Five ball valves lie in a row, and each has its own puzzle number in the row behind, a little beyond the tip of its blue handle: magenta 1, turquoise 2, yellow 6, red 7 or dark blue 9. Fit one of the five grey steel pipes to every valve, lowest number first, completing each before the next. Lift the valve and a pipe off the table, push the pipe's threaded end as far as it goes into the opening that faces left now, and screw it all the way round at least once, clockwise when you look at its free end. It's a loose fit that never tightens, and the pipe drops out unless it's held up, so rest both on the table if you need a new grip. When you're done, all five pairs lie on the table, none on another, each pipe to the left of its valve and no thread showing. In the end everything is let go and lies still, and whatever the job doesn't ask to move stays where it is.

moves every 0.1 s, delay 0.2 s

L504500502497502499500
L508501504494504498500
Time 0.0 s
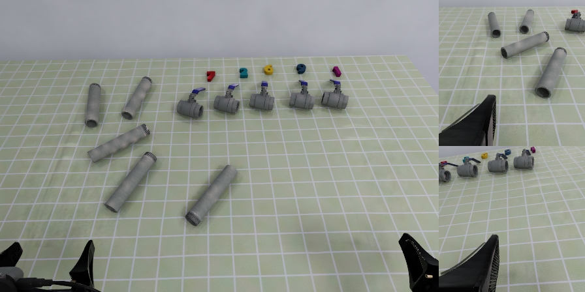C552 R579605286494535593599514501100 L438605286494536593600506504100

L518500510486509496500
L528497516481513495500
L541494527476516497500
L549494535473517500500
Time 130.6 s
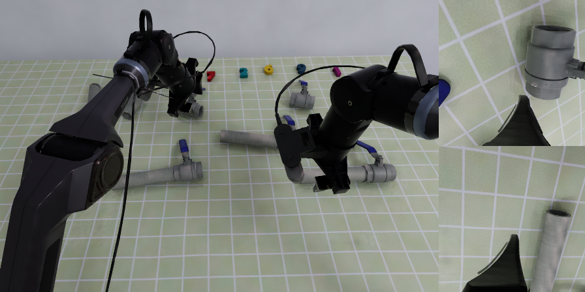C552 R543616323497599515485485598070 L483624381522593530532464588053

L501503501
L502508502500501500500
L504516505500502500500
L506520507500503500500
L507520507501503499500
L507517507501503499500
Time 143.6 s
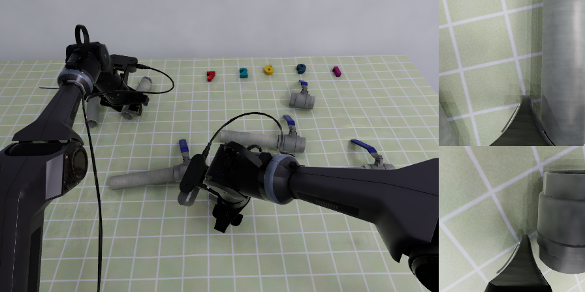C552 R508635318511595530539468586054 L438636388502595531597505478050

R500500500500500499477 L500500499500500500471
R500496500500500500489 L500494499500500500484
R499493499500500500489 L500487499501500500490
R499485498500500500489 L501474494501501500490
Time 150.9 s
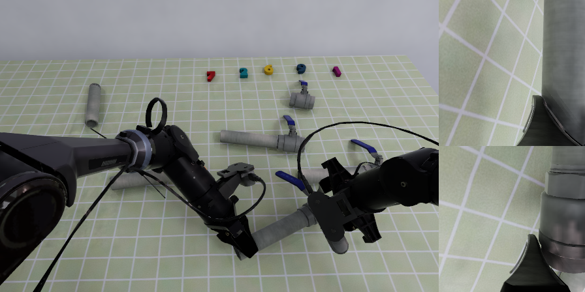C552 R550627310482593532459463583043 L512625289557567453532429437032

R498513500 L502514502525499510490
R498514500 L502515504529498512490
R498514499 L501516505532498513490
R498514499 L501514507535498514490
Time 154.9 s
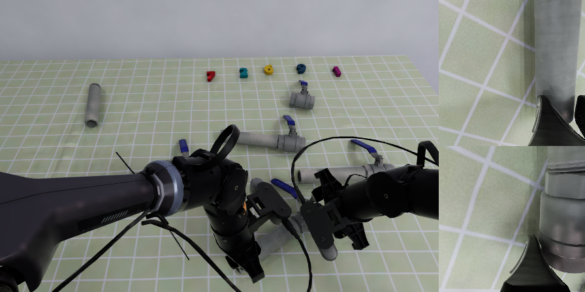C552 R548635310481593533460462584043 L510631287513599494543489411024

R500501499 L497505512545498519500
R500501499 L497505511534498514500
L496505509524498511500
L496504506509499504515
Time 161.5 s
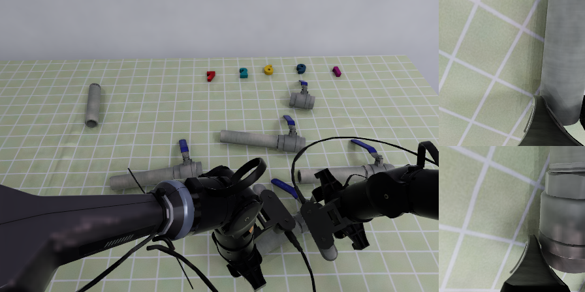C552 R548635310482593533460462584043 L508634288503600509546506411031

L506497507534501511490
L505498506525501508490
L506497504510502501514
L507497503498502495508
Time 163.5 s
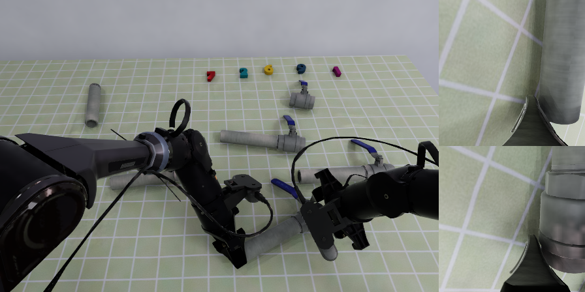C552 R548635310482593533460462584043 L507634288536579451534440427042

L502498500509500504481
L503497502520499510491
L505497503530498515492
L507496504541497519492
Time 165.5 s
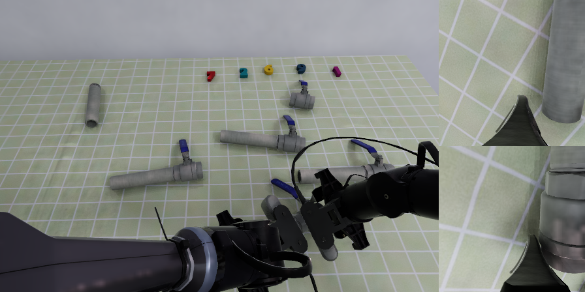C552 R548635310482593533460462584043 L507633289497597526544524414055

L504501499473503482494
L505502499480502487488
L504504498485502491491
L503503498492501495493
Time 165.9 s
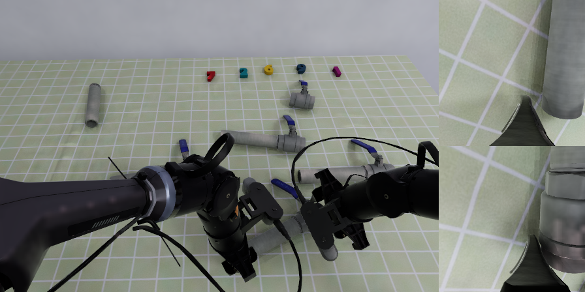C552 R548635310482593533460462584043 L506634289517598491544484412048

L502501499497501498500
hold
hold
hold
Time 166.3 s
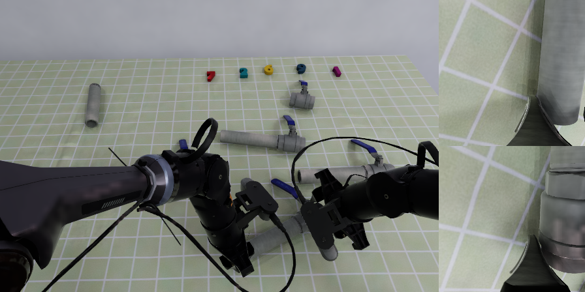C552 R548635310482593533460462584043 L507634288523595481542472413039

hold
R500499500 L502501502503500501483
L504501503506500503483
R500495500 L507495506513499507490
R499490500 L510490507518499510490
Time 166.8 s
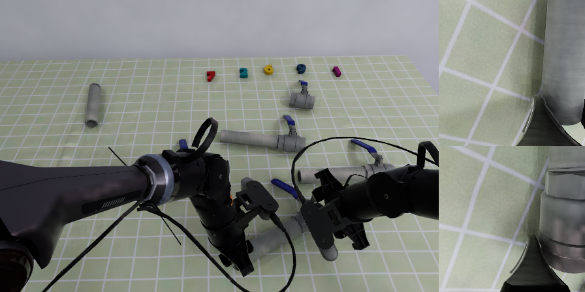C552 R548635310482593533460462584043 L507634288522596481542473413032

R495485502 L506484510524499511490
R491480505 L502478514527500511490
R480478513502501502490 L490478521529500510490
R470477522504503503490 L481480528530501508490
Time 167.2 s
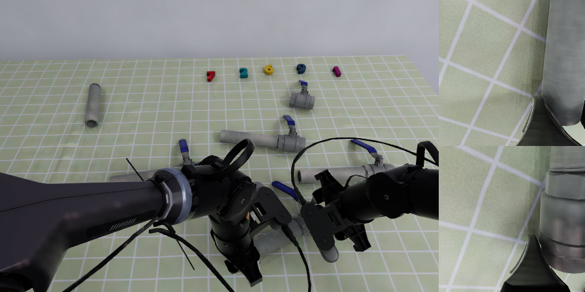C552 R548635308484594529459467585043 L507633287504600499542497409032

R459479528505504503490 L470484535527502506490
R453483531505505503490 L464489538525502504490
R450484532505505503490 L461491539518503500490
R449484532505505503490 L460491539513503497490
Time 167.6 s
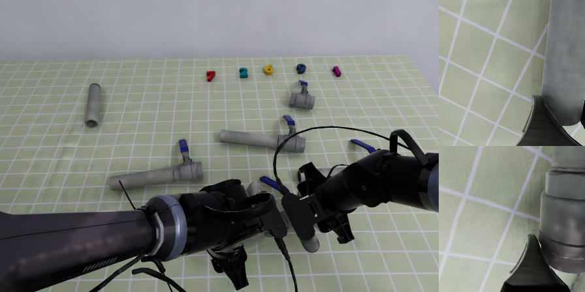C552 R540633312485595529460467586043 L498630293492597522537524410032

R452484531504505503490 L463491537508504496490
R456484528504504503490 L466491535507504495490
R465486523504504503490 L476492529506504495490
R472488520504503503490 L484494524506502494490
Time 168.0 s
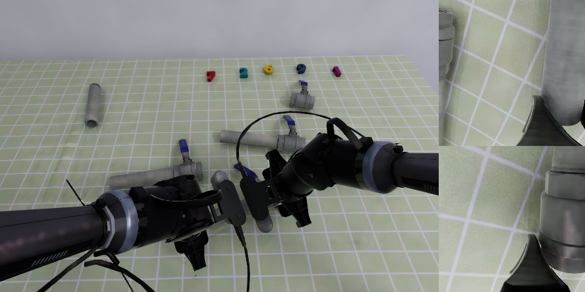C552 R525633320487594530465467588043 L482630303490594531532533411032

R482492515504501503490 L495499517507501493490
R488495512503501503490 L502502512509500493490
R493496511503500503490 L506504510511499494490
R493497511503500503490 L507505510513499495490
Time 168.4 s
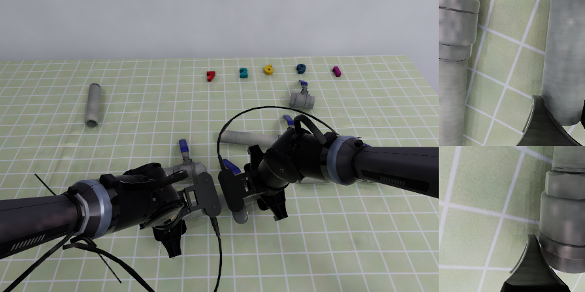C552 R518635323488595530467468589043 L474632307491594533529534410032

R494498510502500503490 L507504508512499495490
R494499510502500503490 L507504507510498495490
R494499509502500503490 L507502505506499495490
R495499507502499502490 L507501503503498495490
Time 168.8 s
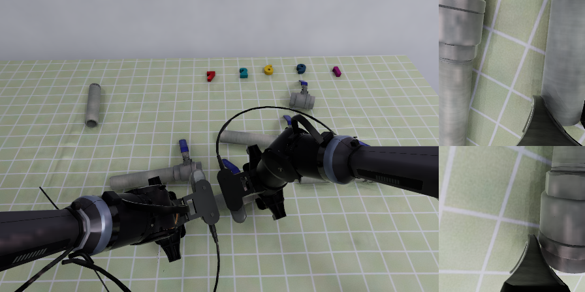C552 R518635324488594531468467589043 L474634309491590543528543414032

R495499506 L508501502501499495490
R495499505 L508501501501498495490
R495499505 L508501501501498495490
R495498506 L508502501501498495490
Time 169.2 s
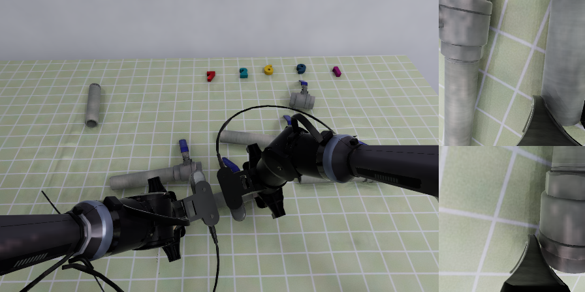C552 R518635325488594531468467589043 L474634310491589546528546416032

R495499504 L507501501501499495490
R496499504 L507501501501499495490
R496499503 L508501501500500495490
R496499503 L508501501500500495490
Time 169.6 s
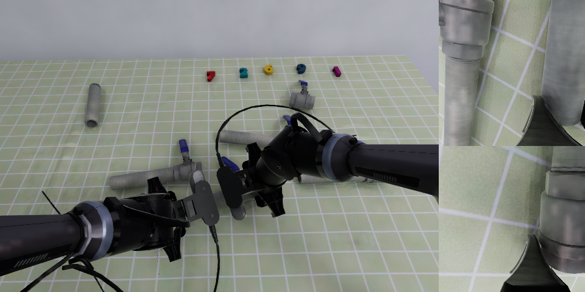C552 R517635326488594531468466588043 L474634310491588546529547417032

R499499501 L503501500500500496490
R502499500 L499501500500500496490
R502498500501500502515 L499501500500500496490
R502498499501500501515 L500501500500500496490
R503496498500501501523 L501501499
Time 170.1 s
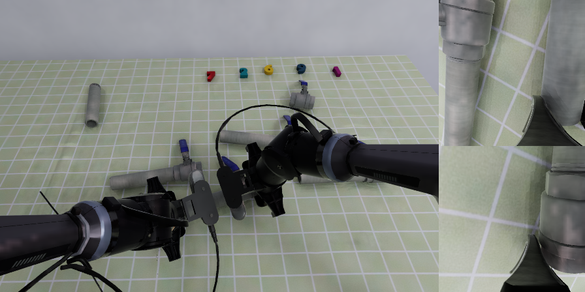C552 R517635326487594532467466588045 L474634310492588546529546416032

R506495498500502501515 L502501497
R507495496499502500507 L502501497
R507495495 L503501496
R507493495 L503501496500499498515
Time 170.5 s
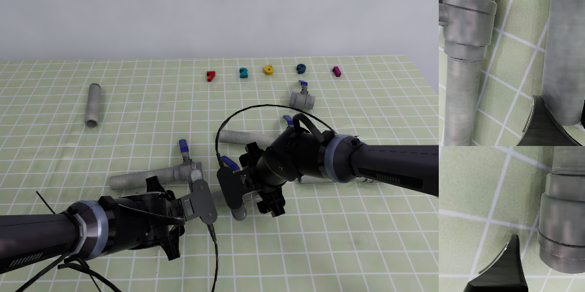C552 R517635326485593533467464587069 L474634310494588546530546416032

R507492495 L502501496500499498515
R506487495 L501497495500500499517
R506483495 L500494494500501500509
R505479496 L500489492
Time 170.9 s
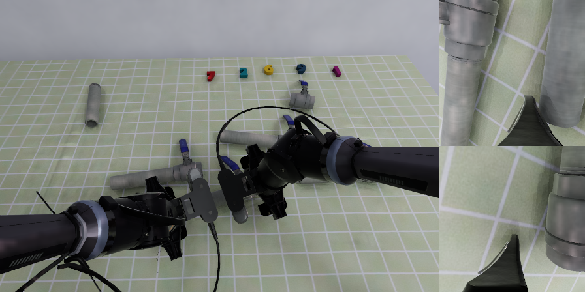C552 R518635324486594531466466588069 L474634310494588547533546417049

R505478497 L499485491
R504482498 L498489493
R504487499 L497493495
R503490500 L498496497
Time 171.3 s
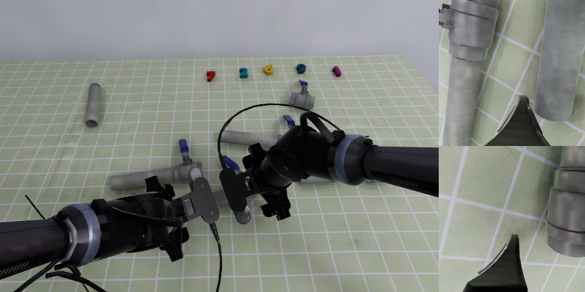C552 R518631322487594531466467588069 L475631309496588547533545417053

R503491501 L499497498
R503491501 L499497498
R503490501 L499497499
R503492501 L499498499
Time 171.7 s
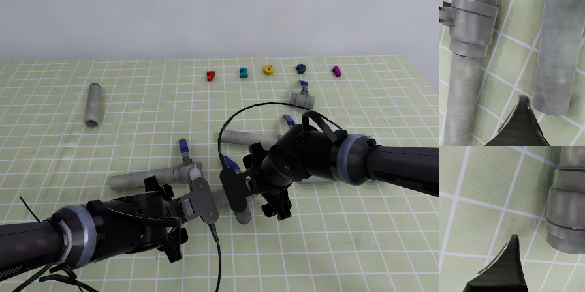C552 R518631322487594531466467588069 L475631308496588546533545417053

R503495501
R502498502
R502500502
hold
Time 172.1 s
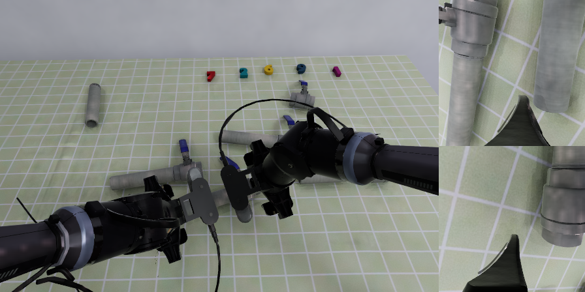C552 R519628322486594532467466588069 L475630308495588547532546417053

hold
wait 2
R500497499 L500495498
R501494498 L500489496
R503487500 L499480493500499500500
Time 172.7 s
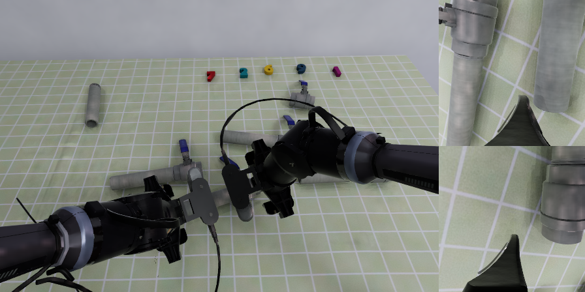C552 R519628322486594532467466588069 L475630308495588547532546417053

R505482502500502501500 L499474492500497500500
R511478514501505501500 L492475502498490498500
R514475527501507501500 L485479512496484496500
R521472541501510502500 L474487532496476494500
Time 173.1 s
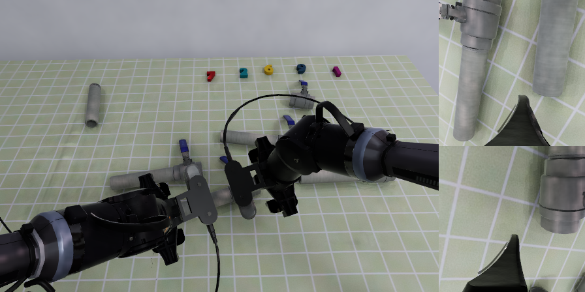C552 R521625322487594531470466589069 L474624306494588546534546418053

R526472550501513502500 L465493548496469493500
R531477556500515502500 L456497563496464491500
R534481559500515502500 L451499571496461489500
R536486561499515503500 L445498576498461488500
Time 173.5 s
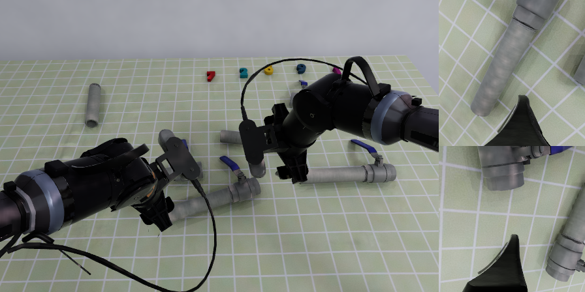C552 R528615336489593534483464592069 L465619317488591540559539429053

R537490561499515503500 L441497577499461487500
R539497561499515503496 L437498577500463487500
R539503560500515503500 L435499575500464486500
R539511557500514503492 L435501570501467485500
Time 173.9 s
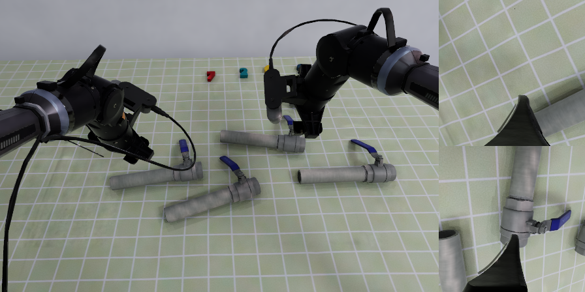C552 R541610357492593536503464593069 L447617343484593532589528463053

R537516553500514503494 L437503564501469484500
R532521544499513502492 L446506552502473485500
R527523537499511502494 L455508541501477486500
R518523527499507501495 L469513528501484489500
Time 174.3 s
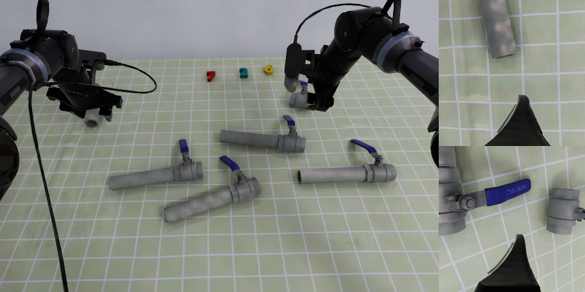C552 R554614376496593538519464591060 L426617368488595528599513499053

R511523520499505501500 L479516520500490492500
R504518512 L489517512500494495500
R501514508 L494515507499497498500
R499507504 L496509504
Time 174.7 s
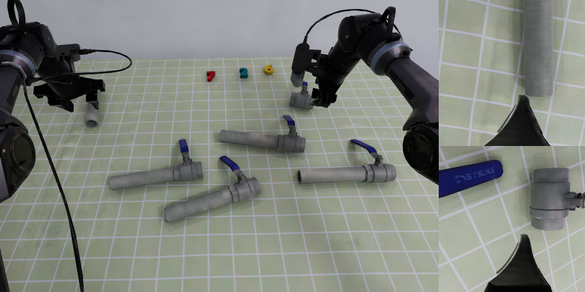C552 R560622385498593537528465590054 L416621377494596527599502516053

R499503503 L497504503
R499501503 L497501502
R499501503 L497501502
R499500503 L497502501
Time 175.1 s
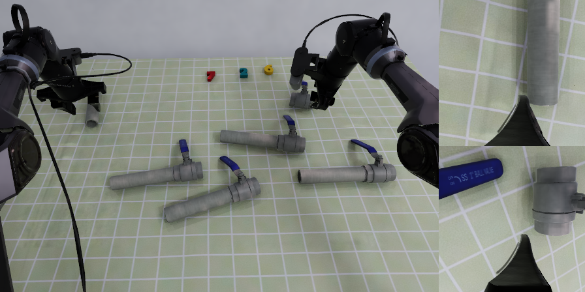C552 R561624385498593536528466590054 L415624378495596526598501517053

R499500503 L497502501
R499500503 L497502501
L497502501
L497501501
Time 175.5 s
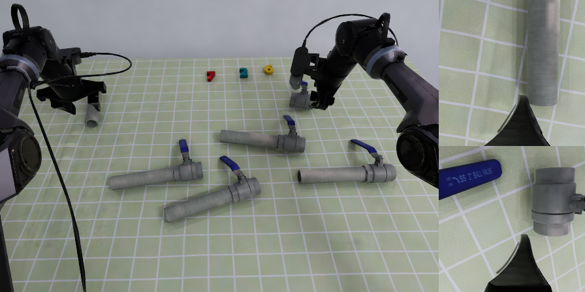C552 R560624386498593536528466590054 L415624378495596526598501518053

L497499501
L498498501
L499499502
L500499501
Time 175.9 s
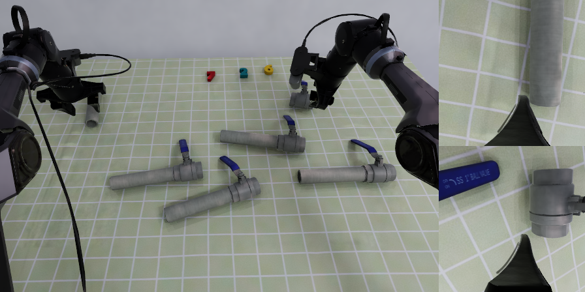C552 R560624386498593537529466589054 L415625378495597525598501518053

hold
hold
hold
hold
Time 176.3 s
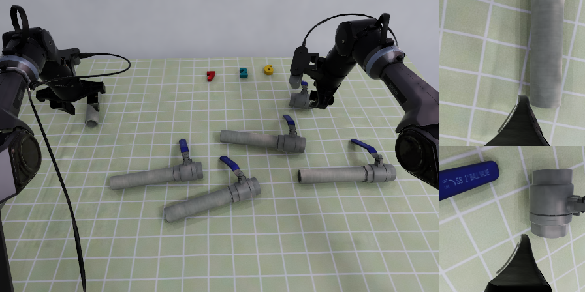C552 R560624386498593537529465589054 L414625379495596526598501519053

R500505501500499499500 L500505501
R501510503 L500510503
R501517507500498498500 L499517505
R501521510501497497500 L499523507500499500500
R501521511501497497500 L499524508
R501520511502498497500 L500522508
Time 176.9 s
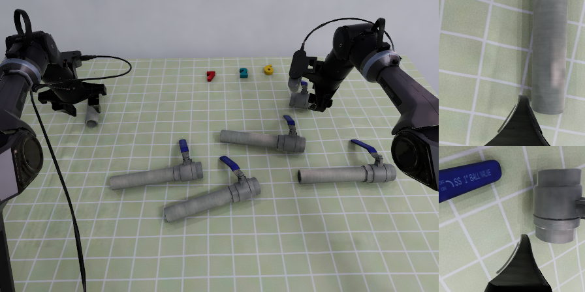C552 R560628387498593536528466590054 L414628380494596526598501519053

R501514509502498497500 L500516507
R501510507 L501511506
R500504505 L502505504
R500500503 L502501503
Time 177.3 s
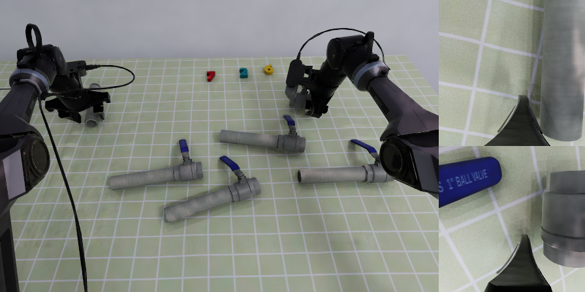C552 R561635390499593536527466590054 L413635381494596526598500520053

L502500502
L502500502
L502500501
L502500501
L502501501
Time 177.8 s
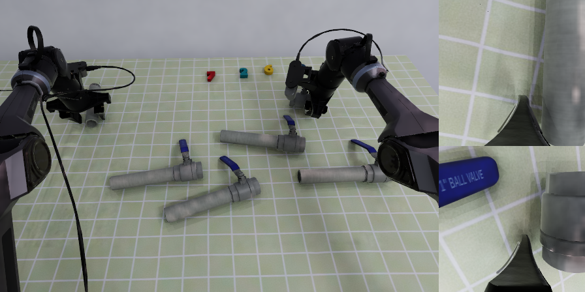C552 R561636390499593536527465590054 L413636382494596526598500520053

hold
hold
hold
hold
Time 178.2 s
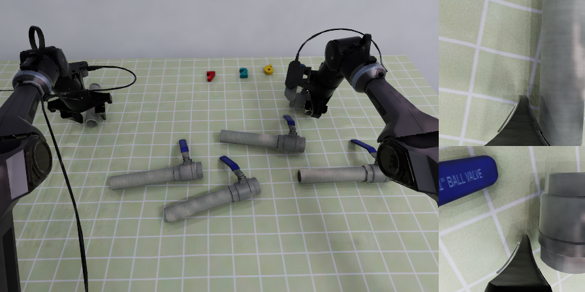C552 R561636391500593537525464590054 L414636382494596526598500520053

hold
R499500500500500501477 L500499500500500500467
R499500500500500501477 L500499500500500500467
R500496499500500500489 L500493499500500500481
R500493498500500500489 L500487498501500500490
